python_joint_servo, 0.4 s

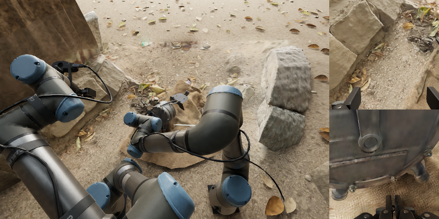R joints -25 -115 -107 -63 65 119, 436 55 33, 29 -42 -86, -78 -62 4, 7. L joints -45 -53 -109 -85 72 40, 373 364 446, 50 2 -87, 2 -100 -1, 88. Camera -121 22 964, 62 -3 -79, -5 -100 0
right.servo_j([-0.428, -2.009, -1.866, -1.097, 1.132, 2.085])
right.gripper.move(0.007)
left.servo_j([-0.782, -0.930, -1.905, -1.489, 1.254, 0.698])
left.gripper.move(0.088)

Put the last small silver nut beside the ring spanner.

right.servo_j([-0.395, -1.932, -1.944, -1.060, 1.131, 2.007])
right.gripper.move(0.000)
